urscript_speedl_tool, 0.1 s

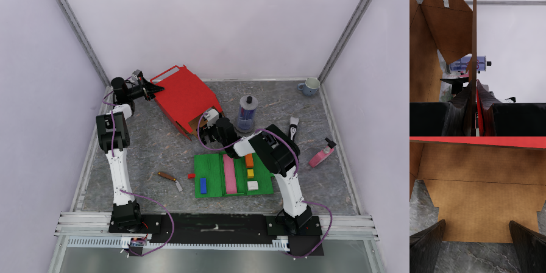R -30 949 581, -59 37 71, 77 0 64, 86. L -232 837 742, 90 0 44, 0 -100 0, 2. Camera 970, -3 87 50, 100 4 0

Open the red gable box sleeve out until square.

speedl(in_tool([-0.001, -0.003, -0.002, 0.05, 0.02, 0.02]), a=5) # right
rq_move(0) # right
speedl(in_tool([0.000, 0.000, 0.000, 0.00, 0.00, 0.00]), a=5) # left
rq_move(255) # left
